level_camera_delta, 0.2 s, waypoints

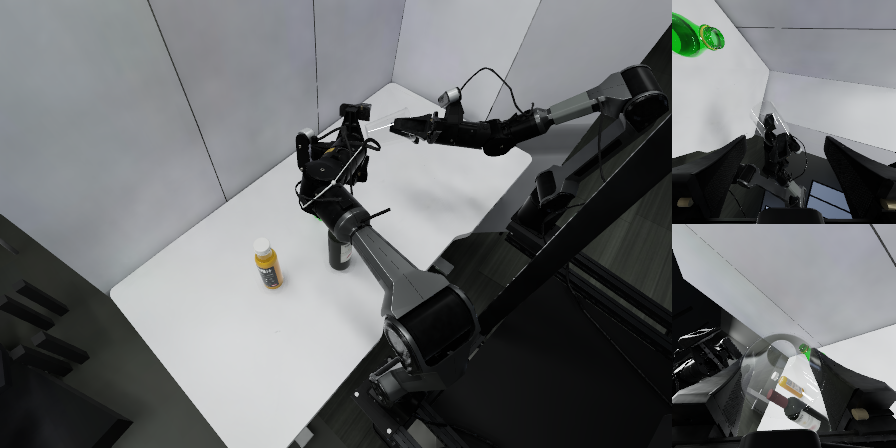R 138 558 632, -99 -7 11, 2 75 66, 68. L 52 501 544, 37 31 88, 0 -94 33, 99. Camera 894, 0 83 55, 100 0 0

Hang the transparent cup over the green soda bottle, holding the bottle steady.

R491460497493498521495 L505491517504503492500
